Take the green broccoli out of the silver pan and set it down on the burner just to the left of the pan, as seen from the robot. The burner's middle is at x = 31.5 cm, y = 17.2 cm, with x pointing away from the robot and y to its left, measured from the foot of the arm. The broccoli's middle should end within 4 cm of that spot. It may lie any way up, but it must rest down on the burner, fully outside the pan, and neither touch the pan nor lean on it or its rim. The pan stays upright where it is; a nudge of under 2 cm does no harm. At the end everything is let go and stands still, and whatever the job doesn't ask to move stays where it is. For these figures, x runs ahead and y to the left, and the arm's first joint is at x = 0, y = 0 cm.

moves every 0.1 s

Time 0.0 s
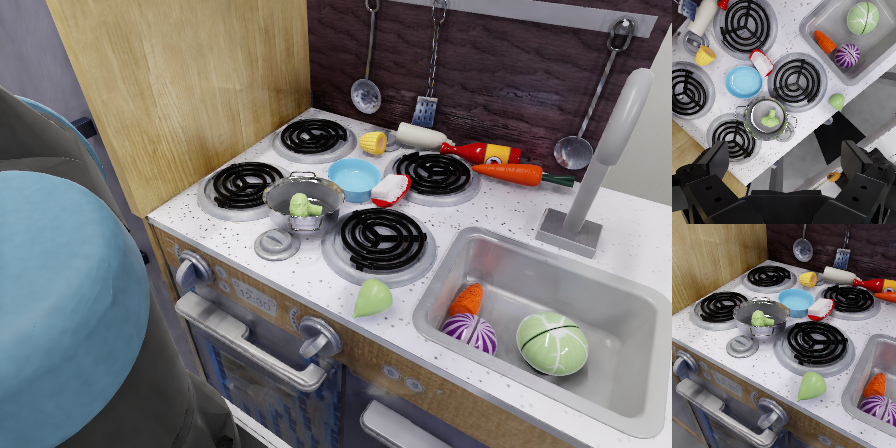C541 R507517350497600500526501404085

R497506501500501500473
R494511503500502500473
R485528506500514500473
R477543509500525500490
R472554510499542500480
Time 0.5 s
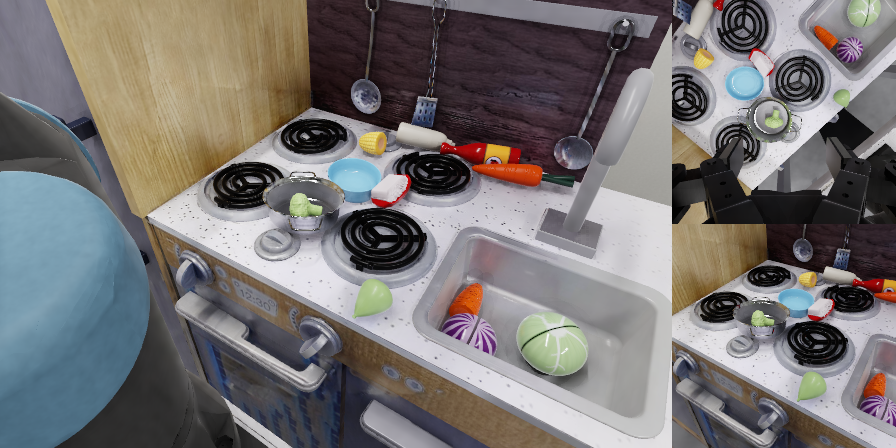C541 R505522351498600501517501401061

R470561511499555500495
R471562510499565500500
R473561509499570500500
R475561507499573500500
R477561506499575500500
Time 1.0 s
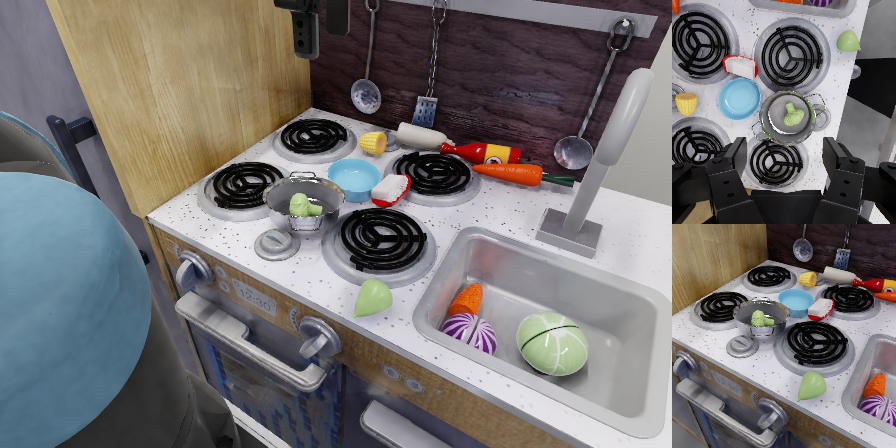C541 R497540355499600502453501412058

R479565505499575500500
R480569505499575500500
R483574504499565500500
R485577503499555500500
R489567501499538501500
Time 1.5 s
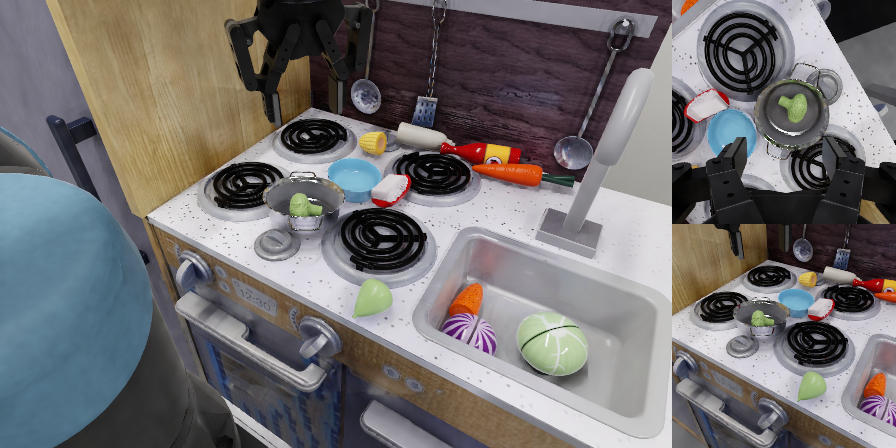C541 R492560357501600501406501465058

R491556499498524501500
R494538498499513501500
R495524498499506501500
R496514498
R497508498
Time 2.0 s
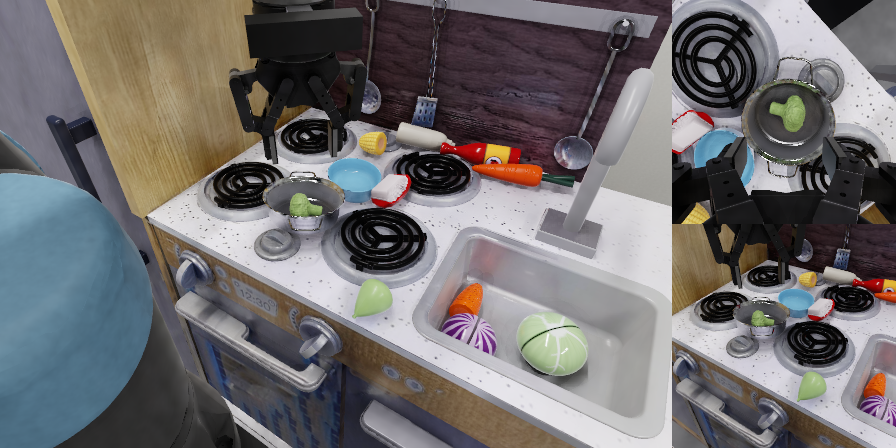C541 R491570357500600501402500480058

R497505498
R497504498
R498503498
R498502498
hold
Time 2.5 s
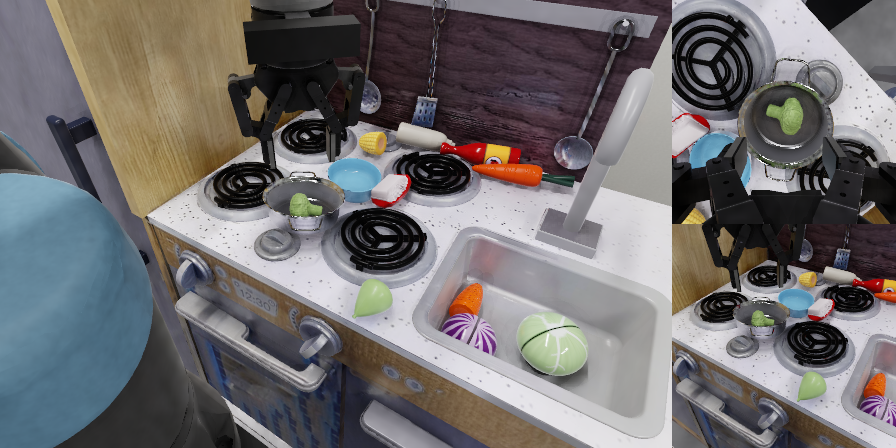C541 R490571356500600500402500480058

hold
hold
hold
hold
R501505499500500500484
R501511498500500500484
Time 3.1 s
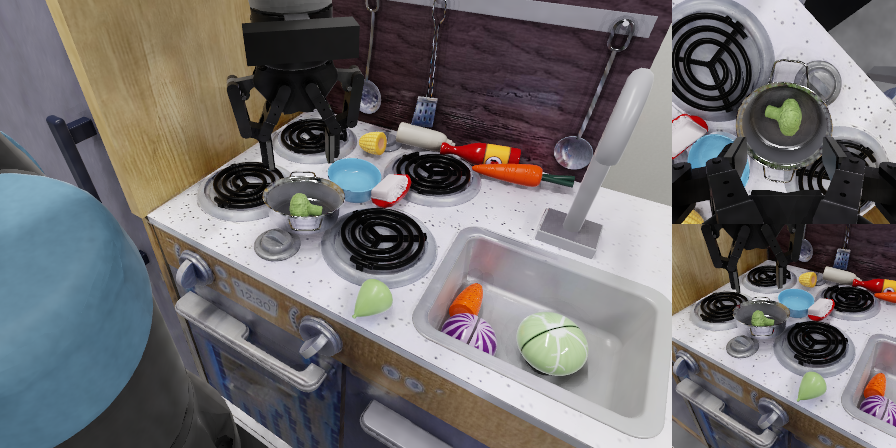C541 R490572356500600500402500480058

R501522498500500500484
R501532498
R501534498500500500490
R501533499
R501530498
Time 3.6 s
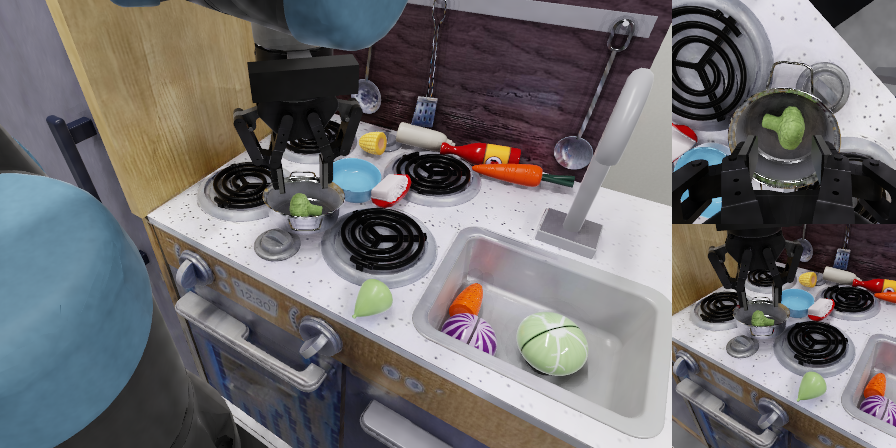C541 R490580356500600500402500480042

R501527498
R502522496
R502519495
R502513495
R502509496
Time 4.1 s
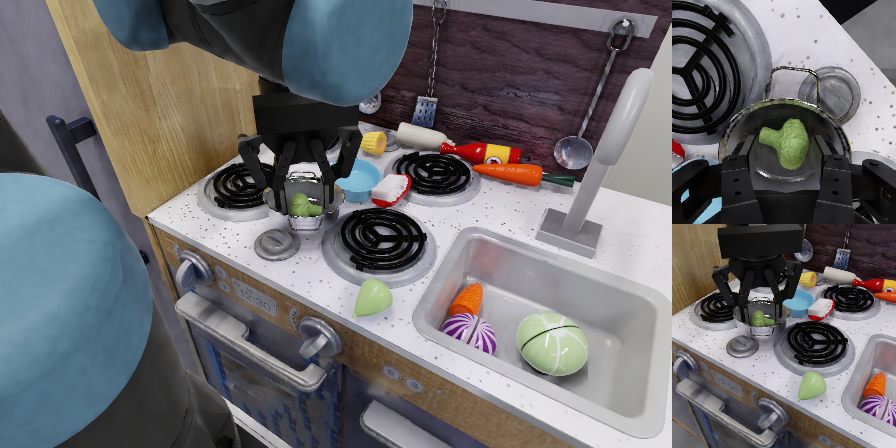C541 R490586355500600500402500480042

R501505498
R501503499
hold
hold
hold
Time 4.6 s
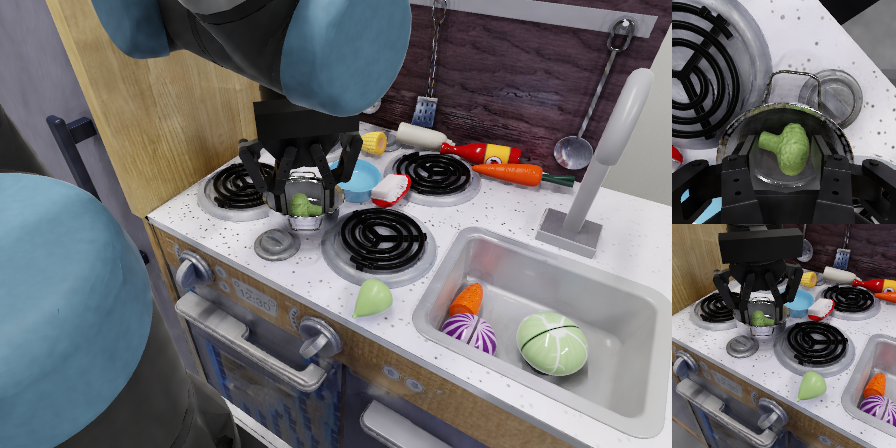C541 R490587354500600500402500480042

hold
hold
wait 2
R500499500500500500460
R500499500500500500460
R500499500500500500460
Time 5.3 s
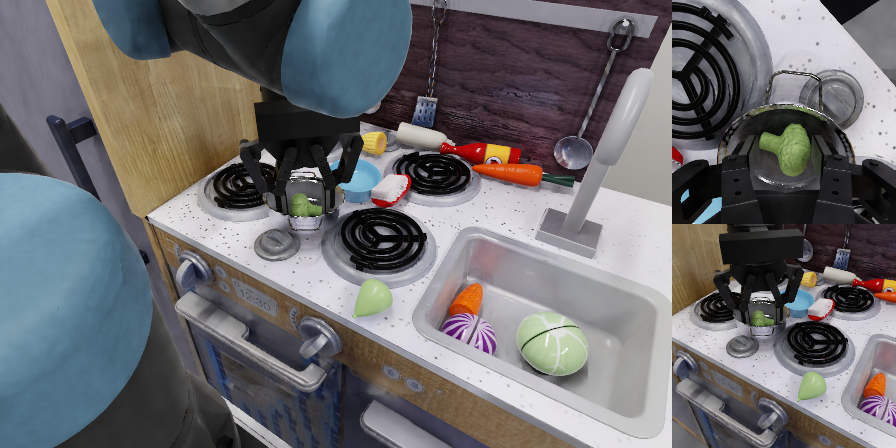C541 R490587354500600500402500480039

hold
R500494500500500500464
R500489500500500500464
R500476501500500499464
R499463502
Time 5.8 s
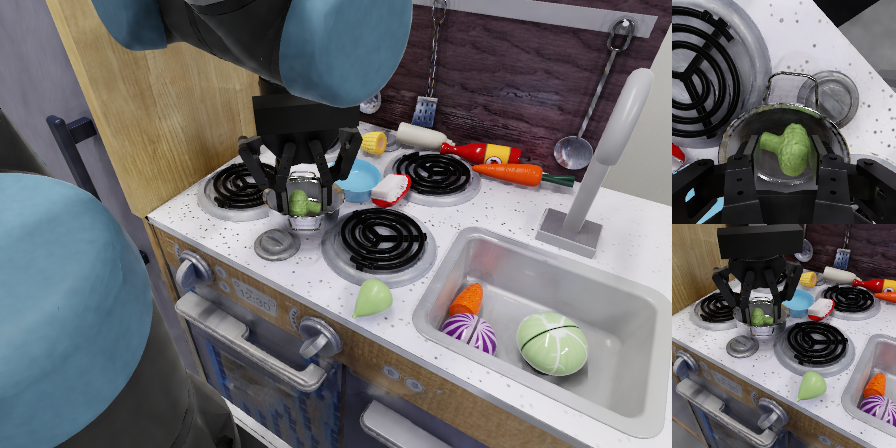C541 R490585354499600500402499480037

R493456507
R487453512
R484463514
R483473514
R487483511
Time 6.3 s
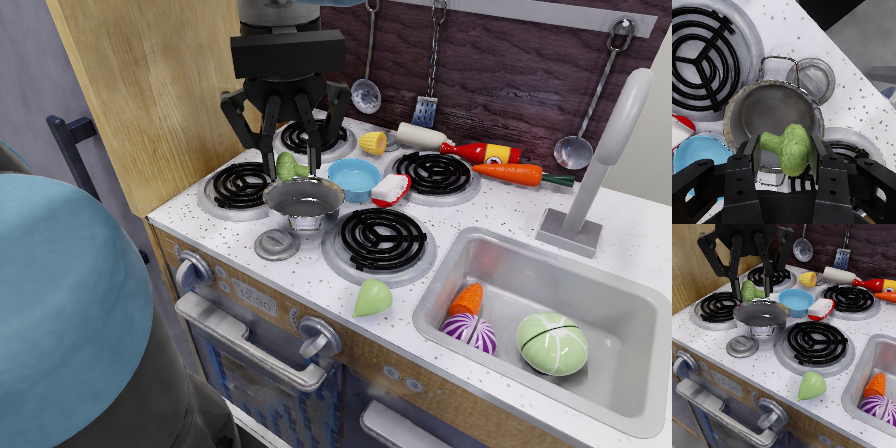C541 R487574357500600500402500480037

R491490508
R495494505
R498497503
R500498502
R500498502
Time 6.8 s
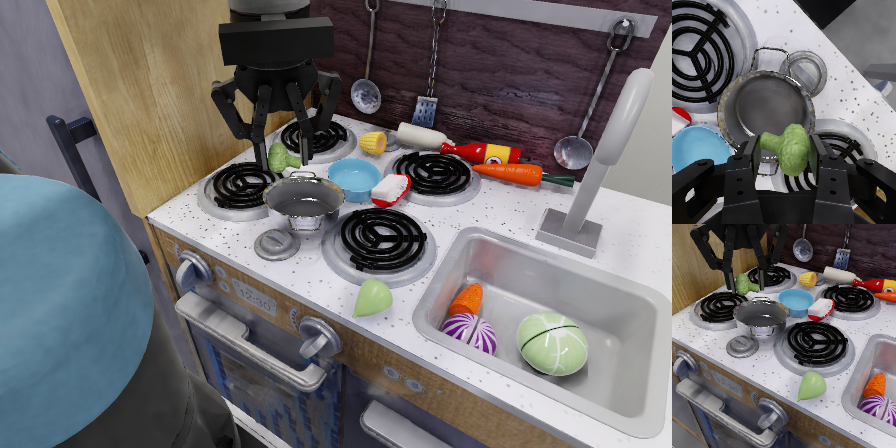C541 R485572358500600500402500480037

R500498501
R500499501
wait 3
R496500503
R492500507500499501490
R480501516500494501490
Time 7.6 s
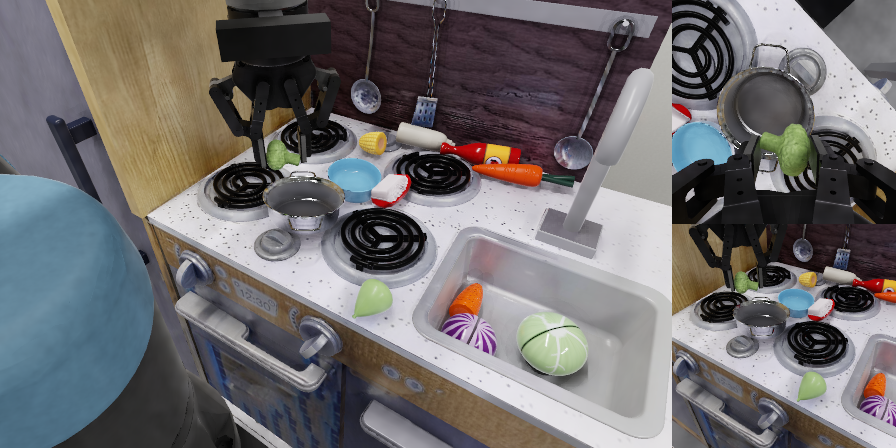C541 R484572359500600500402500480037

R469502524500488501490
R459509532500483500490
R453515536500478500490
R459526531500482500490
R467534525500486500490
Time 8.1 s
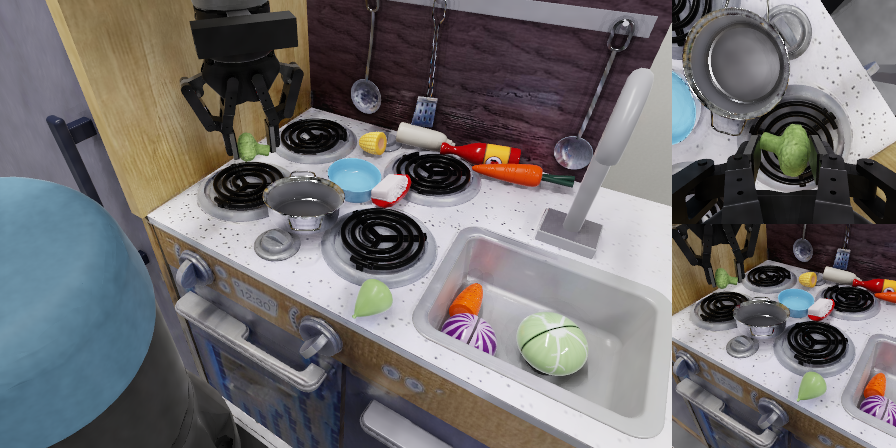C541 R473575368500600500407500464037

R479534516500491500490
R487531510500495500490
R493527504
R496523501
R498517499
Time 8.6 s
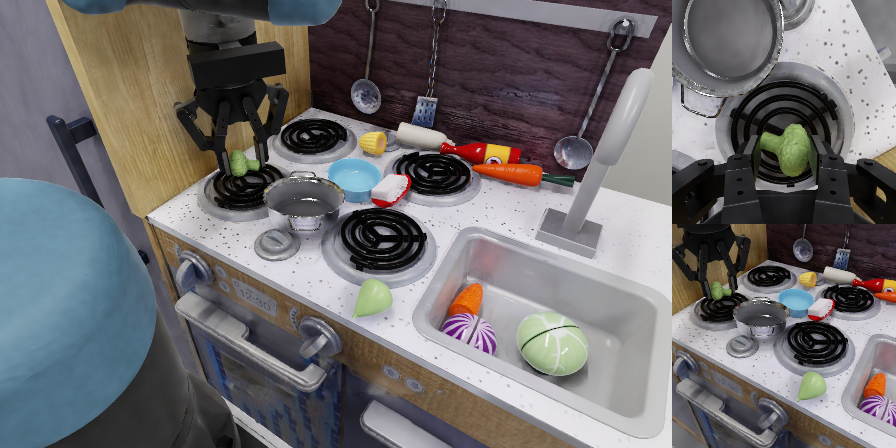C541 R469583371500600501409500459037

R498512498
R499507498
R499505498
R499503497
R499503497
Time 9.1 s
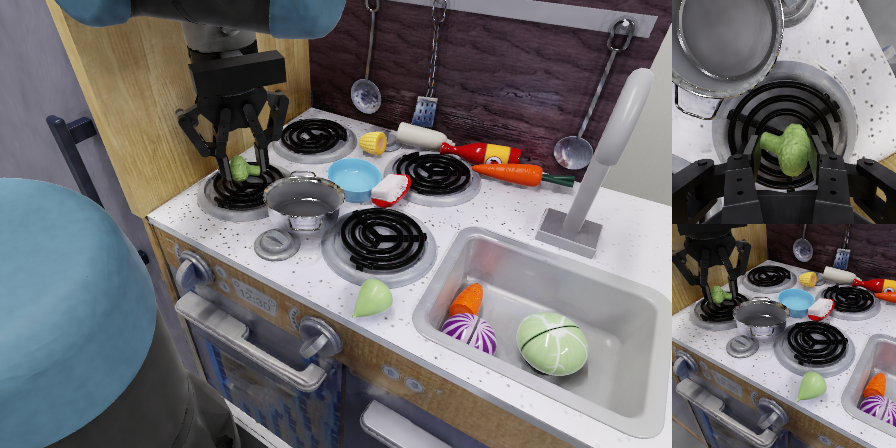C541 R469585372500600500409500459037

R499503497
R499502498
hold
hold
hold
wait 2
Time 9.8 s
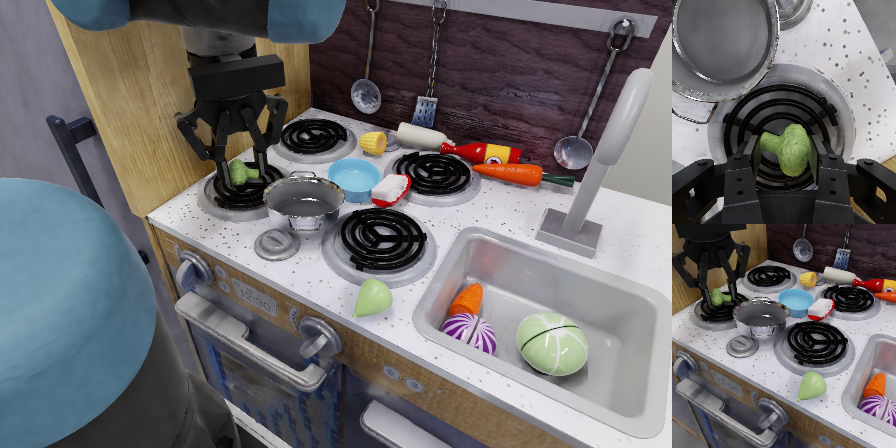C541 R469585371500600500409500459037

R500499501500500500522
R500499501500500500522
R500492501500500500522
R500486501500500500522
R500468501500500500522
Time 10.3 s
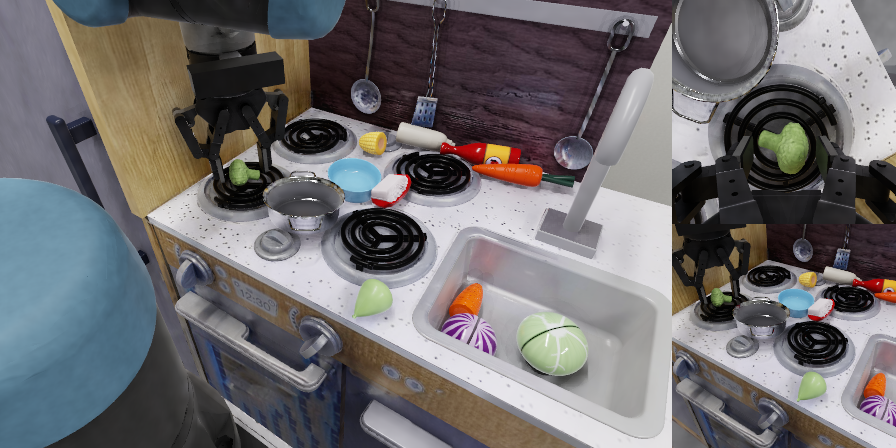C541 R469584371500600500409500459054

R501452501500500500510
R501438501
R500429501
R500437501
R500447500
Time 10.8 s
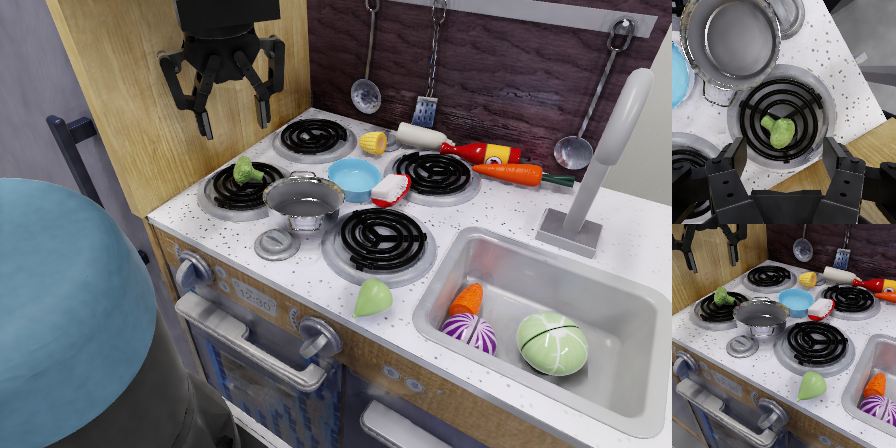C541 R469568371500600499409499459059

R500464500
R500477500
R500487501
R500492501
R500495501
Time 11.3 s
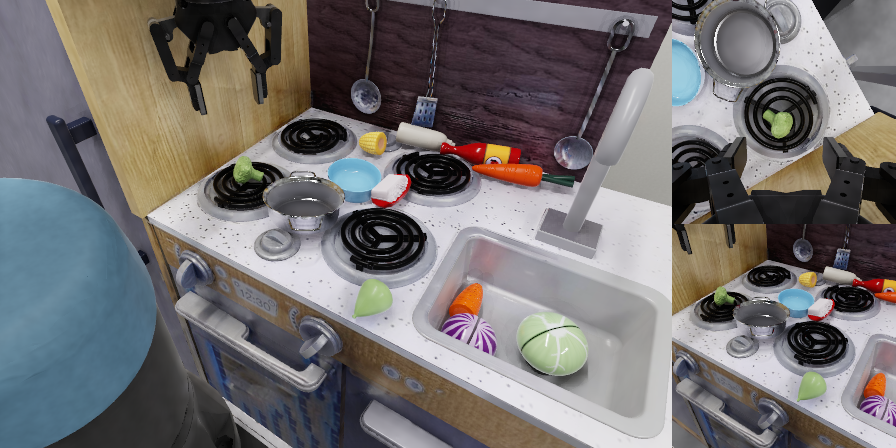C541 R469561371500600499409499459059

R500497501
R500498501
hold
hold
hold
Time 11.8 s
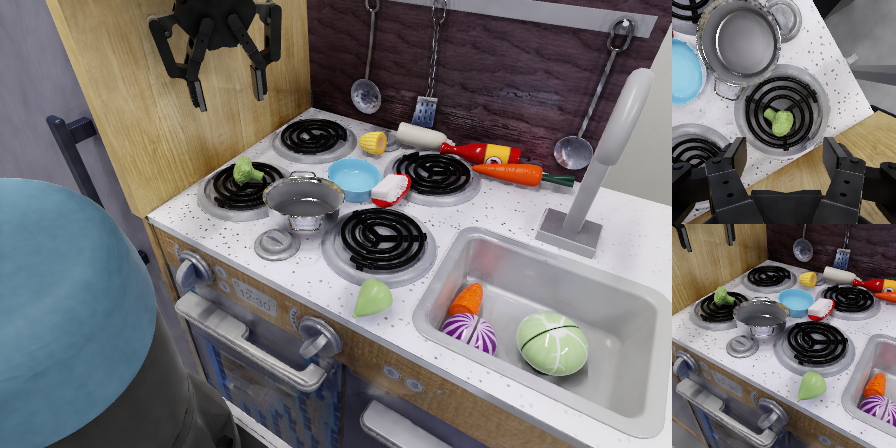C541 R469560371500600500409500459059

hold
hold
hold
hold
hold
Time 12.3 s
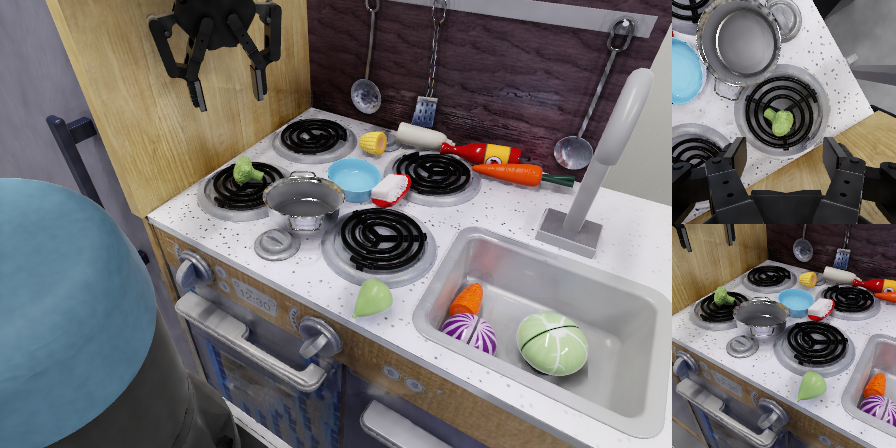C541 R469560371500600500409500459059

hold
hold
hold
hold
hold
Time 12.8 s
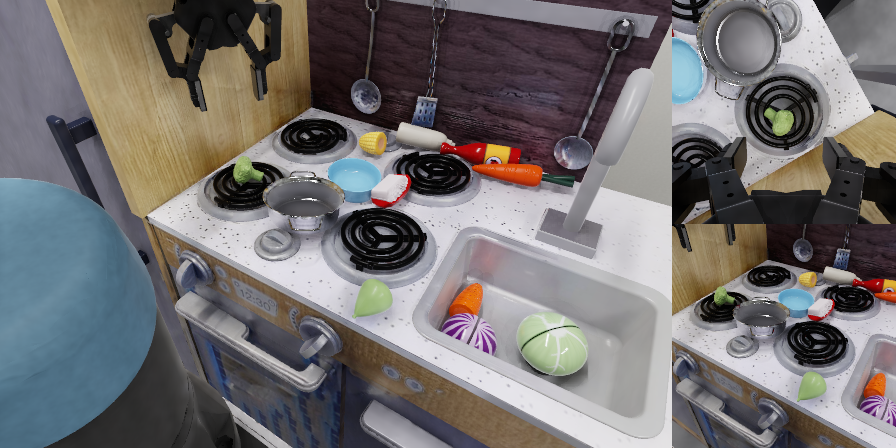C541 R469560371500600500409500459059

done
